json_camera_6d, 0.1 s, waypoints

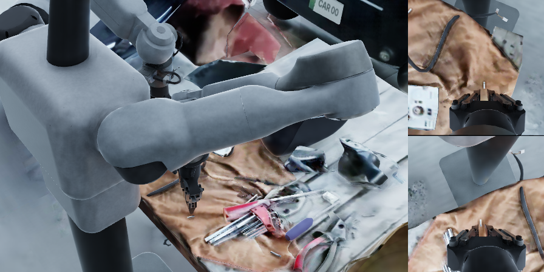R -33 177 1268, 0 74 67, -29 -64 71, 17. L -118 -21 1459, 0 74 67, -89 -31 34, 17. Camera 1015, 0 -75 -67
{"right": {"position": [-0.033, 0.177, 1.268], "rotation": [-0.957, 0.191, -0.219, -0.290, -0.640, 0.711], "gripper": 0.017}, "left": {"position": [-0.118, -0.021, 1.459], "rotation": [-0.454, 0.596, -0.663, -0.891, -0.305, 0.336], "gripper": 0.017}}

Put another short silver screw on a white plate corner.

{"right": {"position": [-0.033, 0.177, 1.268], "rotation": [-0.957, 0.193, -0.218, -0.291, -0.641, 0.710], "gripper": 0.018}, "left": {"position": [-0.123, -0.005, 1.473], "rotation": [-0.427, 0.604, -0.673, -0.904, -0.285, 0.318], "gripper": 0.018}}
